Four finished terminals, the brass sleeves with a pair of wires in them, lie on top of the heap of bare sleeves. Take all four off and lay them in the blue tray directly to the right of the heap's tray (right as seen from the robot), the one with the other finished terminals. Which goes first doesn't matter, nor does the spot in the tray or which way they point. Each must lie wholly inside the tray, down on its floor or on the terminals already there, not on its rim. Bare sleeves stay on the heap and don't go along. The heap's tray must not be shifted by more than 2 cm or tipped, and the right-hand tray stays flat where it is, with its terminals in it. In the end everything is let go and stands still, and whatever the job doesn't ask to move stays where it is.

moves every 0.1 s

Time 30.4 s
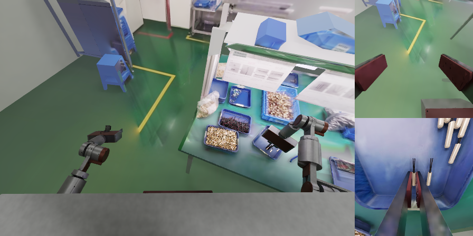C554 R646721348500600500567500426009e623645269 L400705371501568573600497501084e394655233 E500554

R500501500500500500507
hold
hold
hold
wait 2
R500492500
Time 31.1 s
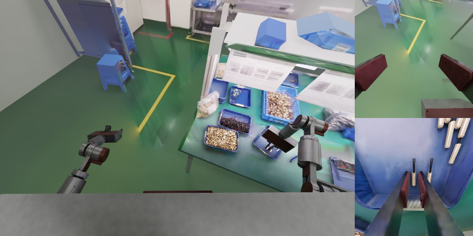C554 R646721348500600500567500426013e623645269 L400705371501568573600497501084e394655233 E500554

R500484500
R494469501500499500500
R487457502
R465465505500494500500
R445477508500489501500
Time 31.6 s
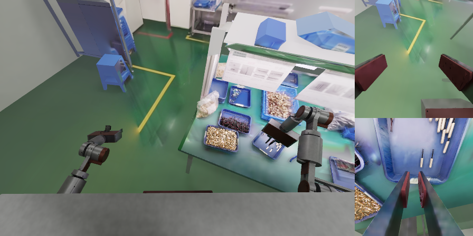C554 R640706349500600500570500429013e620645271 L400705371501568573600497501084e394655233 E500554

R435489509500484501500
R435495510500481500500
R434499510500480500500
R434500510500480500500
R434500510500481500500
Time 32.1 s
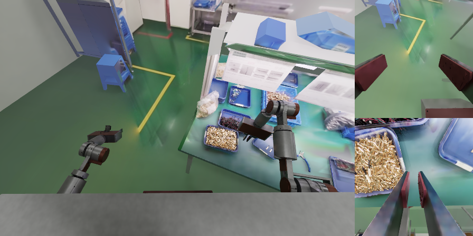C554 R602702354500600500592500460013e604646275 L400705371501568573600497501084e394655233 E500554

R434500509500483500500
R440502509500488500500
R447504508500492500500
R459508507500498500500
R469512505500503500500
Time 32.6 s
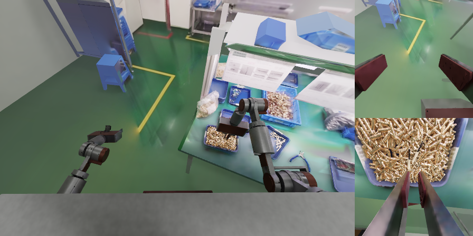C554 R575705357500600499596500473013e591644279 L400705371501568573600497501084e394655233 E500554

R485513503500504500500
R497512501500504500500
R501507500
R500502500
hold
